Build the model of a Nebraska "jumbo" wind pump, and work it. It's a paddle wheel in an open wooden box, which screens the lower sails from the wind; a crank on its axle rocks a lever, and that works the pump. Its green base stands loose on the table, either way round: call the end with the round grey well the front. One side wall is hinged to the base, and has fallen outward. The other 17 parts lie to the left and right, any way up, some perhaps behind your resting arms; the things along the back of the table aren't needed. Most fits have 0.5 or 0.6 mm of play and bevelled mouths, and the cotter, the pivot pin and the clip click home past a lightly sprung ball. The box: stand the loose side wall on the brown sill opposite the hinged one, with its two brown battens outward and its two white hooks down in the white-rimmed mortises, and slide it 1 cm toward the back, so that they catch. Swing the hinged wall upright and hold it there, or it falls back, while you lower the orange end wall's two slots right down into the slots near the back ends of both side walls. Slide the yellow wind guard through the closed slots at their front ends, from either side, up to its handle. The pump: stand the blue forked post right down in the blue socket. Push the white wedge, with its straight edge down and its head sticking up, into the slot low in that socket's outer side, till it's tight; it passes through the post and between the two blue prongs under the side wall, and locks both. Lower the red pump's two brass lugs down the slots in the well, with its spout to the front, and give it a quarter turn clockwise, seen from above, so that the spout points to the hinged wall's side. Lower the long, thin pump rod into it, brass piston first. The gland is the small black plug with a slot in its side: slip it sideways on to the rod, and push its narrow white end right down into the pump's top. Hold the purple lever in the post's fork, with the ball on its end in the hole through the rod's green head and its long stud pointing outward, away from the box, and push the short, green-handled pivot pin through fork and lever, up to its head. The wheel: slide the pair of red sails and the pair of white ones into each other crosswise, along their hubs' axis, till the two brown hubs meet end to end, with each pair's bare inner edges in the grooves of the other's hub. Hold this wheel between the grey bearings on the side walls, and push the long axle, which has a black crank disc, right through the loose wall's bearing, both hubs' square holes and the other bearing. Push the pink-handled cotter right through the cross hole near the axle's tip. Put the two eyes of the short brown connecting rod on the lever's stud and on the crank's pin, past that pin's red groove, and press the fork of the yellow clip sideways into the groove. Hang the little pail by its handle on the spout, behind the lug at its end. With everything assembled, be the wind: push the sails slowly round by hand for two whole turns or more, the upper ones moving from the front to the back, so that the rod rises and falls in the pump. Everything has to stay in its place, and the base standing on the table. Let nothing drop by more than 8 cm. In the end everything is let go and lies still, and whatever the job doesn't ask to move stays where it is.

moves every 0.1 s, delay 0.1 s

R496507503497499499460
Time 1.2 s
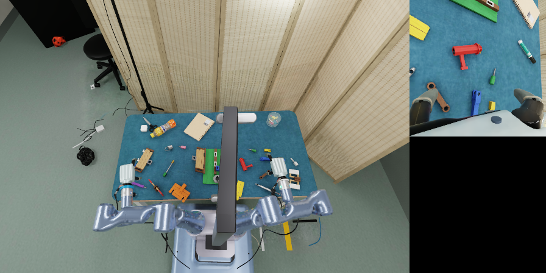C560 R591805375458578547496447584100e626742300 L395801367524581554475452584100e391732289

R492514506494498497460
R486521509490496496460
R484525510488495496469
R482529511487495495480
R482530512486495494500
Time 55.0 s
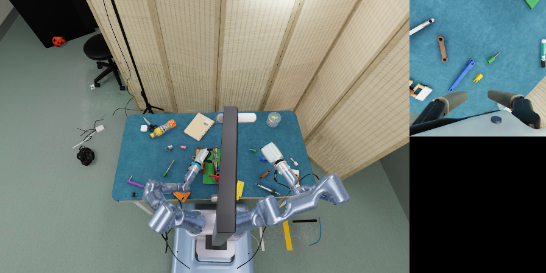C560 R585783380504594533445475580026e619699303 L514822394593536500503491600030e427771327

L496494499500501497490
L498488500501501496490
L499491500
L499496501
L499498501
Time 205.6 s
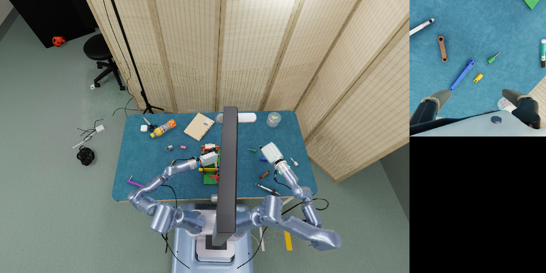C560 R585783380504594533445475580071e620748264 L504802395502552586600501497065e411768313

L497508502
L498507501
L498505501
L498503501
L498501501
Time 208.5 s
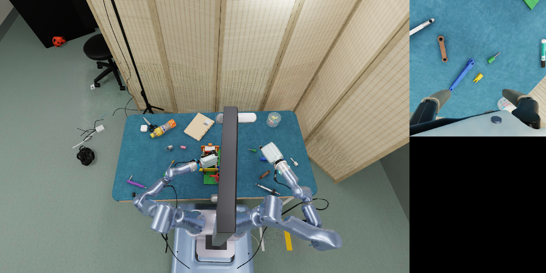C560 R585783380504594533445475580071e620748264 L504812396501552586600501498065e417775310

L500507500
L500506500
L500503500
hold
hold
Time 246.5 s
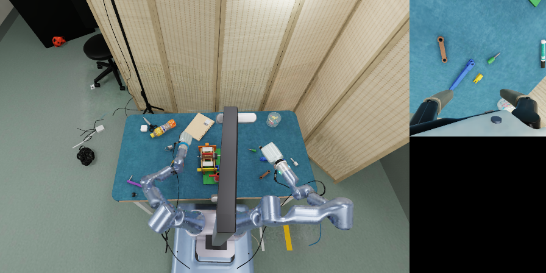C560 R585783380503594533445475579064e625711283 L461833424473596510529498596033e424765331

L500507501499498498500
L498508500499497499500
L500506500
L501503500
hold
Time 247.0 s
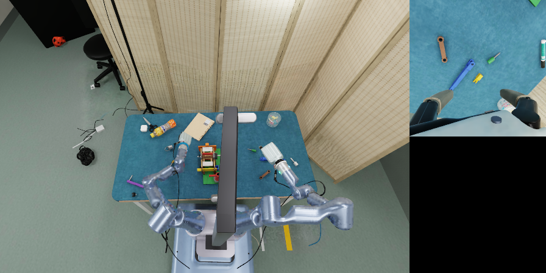C560 R585783380503594533445475579064e625711283 L460836425474596507526500597033e426766331

hold
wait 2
L500510500
L500518500
L500520499
L500517499
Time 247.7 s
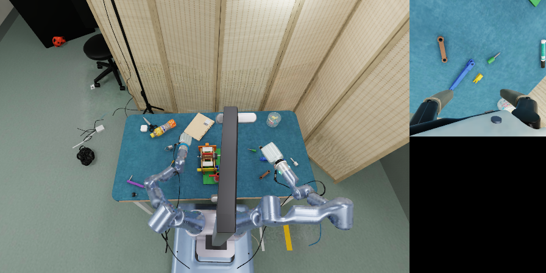C560 R585783380503594533445475579064e625711283 L460840425475596508526499597033e428768331

L499510499
L499509499
L498508500
L497509499e502499502
L498508499e502499502
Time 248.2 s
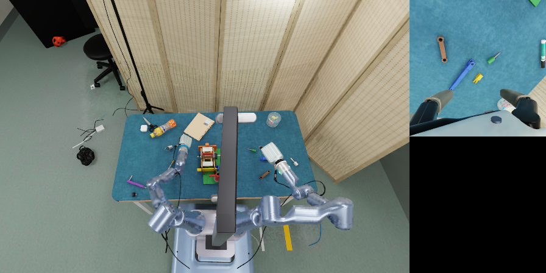C560 R585783380503594533445475579064e625711283 L460846425476597507525499597033e431771330

L497507501
L498507501
L501506500
L501503500499501500468
L501501500500500500468
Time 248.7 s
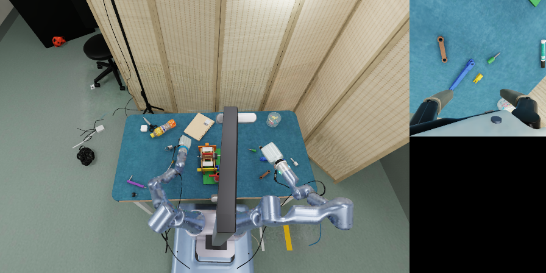C560 R585783380503594533445475579064e625711283 L459848425475596507526500597014e432771330

L500500500500500499489
L500500500500500500489
L499500499500500500489
hold
hold
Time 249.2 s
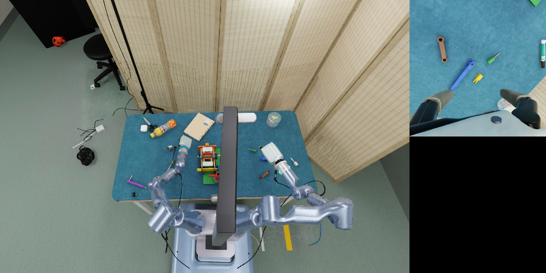C560 R585783380503594533445475579064e625711283 L459848425475597507526499597014e432771330

hold
hold
L499494500
L499488500
L499480501
L499474501
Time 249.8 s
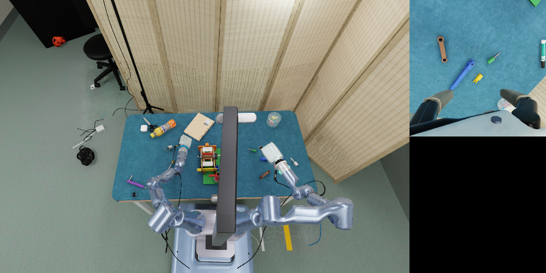C560 R585783380503594533445475579064e625711283 L459845425475596507526500597014e430770330

L499482501
L499493501
hold
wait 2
L504492497499500496490
L506483494499500492490
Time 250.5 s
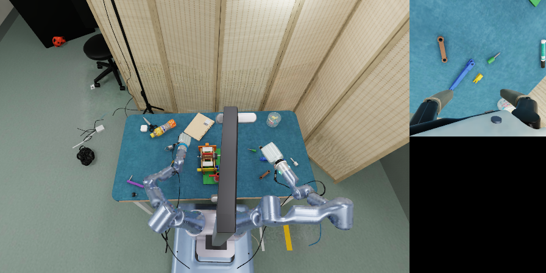C560 R585783380503594533445475579064e625711283 L459839425476597507526499597014e426766331

L506476492499499487490
L504473490499497485490
L506474489498497483490
L508476488498498482490
L508479488499498482490
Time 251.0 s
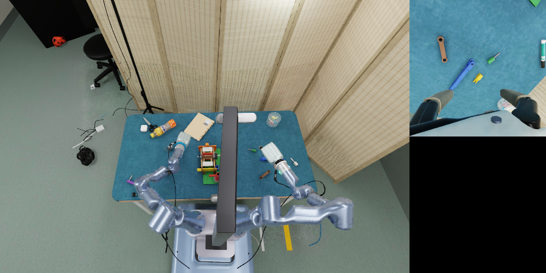C560 R585783380503594533445475579064e625711283 L465826419504600504522495597014e416761327

L509481487499498482490
L509484487498498482490e485498484
L509485488498498482490e487500484
L508487488499499483490
L509488487498499481490
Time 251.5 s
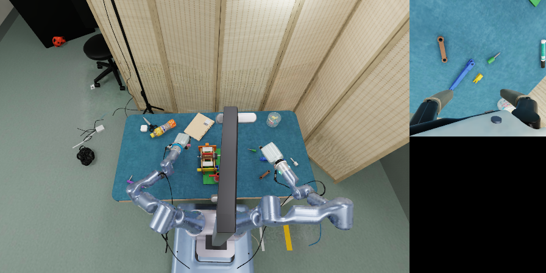C560 R585783380503594533445475579064e625711283 L470818414532595503518491598014e410761319

L510489486498498481490
L511488487498498481490
L512489486498498481490
L511489487498498481490
L511490487498498481490
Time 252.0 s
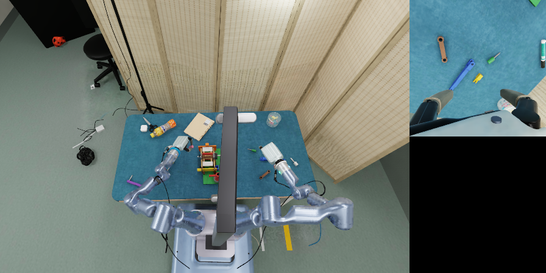C560 R585783380503594533445475579064e625711283 L476812407563577502511488599014e408767308

L511490487499498481490
L511491486499498481490
L511493487498498481490
L510497488498498481490
L509499488498498482490
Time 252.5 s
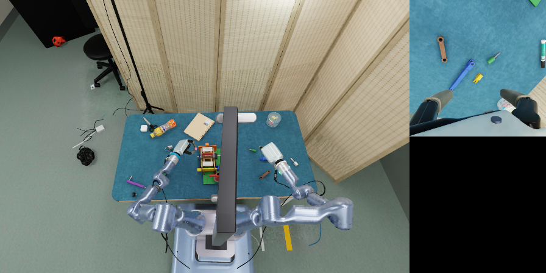C560 R585783380503594533445475579064e625711283 L481808401583556503505487599014e411774299

L506500492498498488490
L505502494499499491490
L505503494499499491490
L505505494499499491490
L504503495499499493490
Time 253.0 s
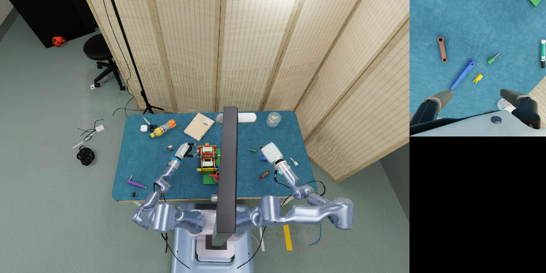C560 R585783380503594533445475579064e625711283 L485808397593538504500488599014e417780293

L504504496499499493490
L504505496499499493490
L504506496499499493490
L502503497499500496490
hold
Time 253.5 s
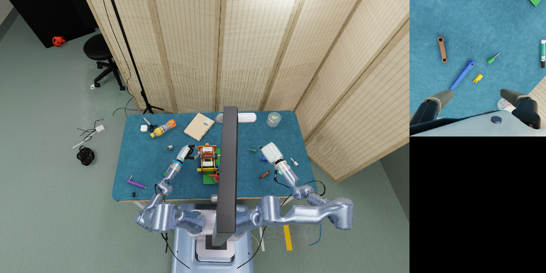C560 R585783380503594533445475579064e625711283 L486810396596529505498489599014e420782291

hold
hold
hold
L499500500501499499490
L499500499501498498490
hold
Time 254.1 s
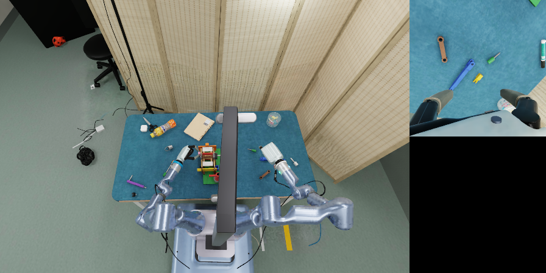C560 R585783380503594533445475579065e625711283 L486810395596527505498489599014e421783291

hold
hold
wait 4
L499501500501500501490
hold
hold
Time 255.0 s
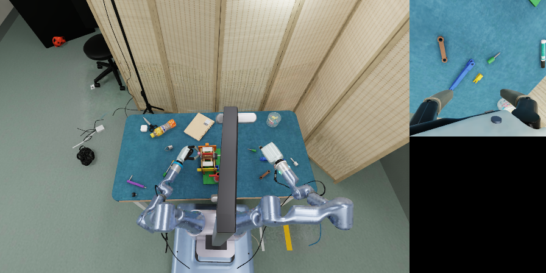C560 R585783380503594533445475579065e625711283 L486811395596527506497488599014e422783290

hold
hold
L500502500
L500504500499500500490
L500505500
L501505501
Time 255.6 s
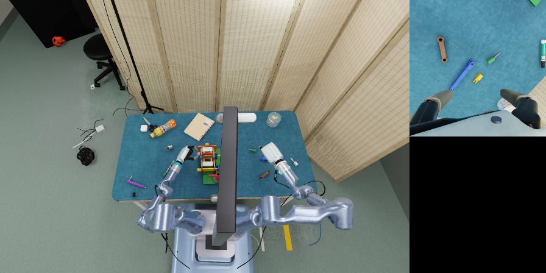C560 R585783380503594533445475579065e625711283 L485812395596527507496489599014e422784290

L502505501
L503504500
L502502500
hold
hold
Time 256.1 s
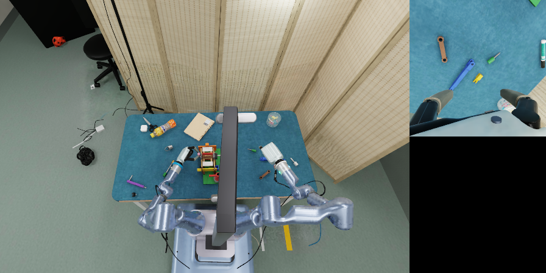C560 R585783380503594533445475579065e625711283 L486814395596527506496489599014e423784290

hold
L501503501
L501506501
L501506500
L501506500
L501506501
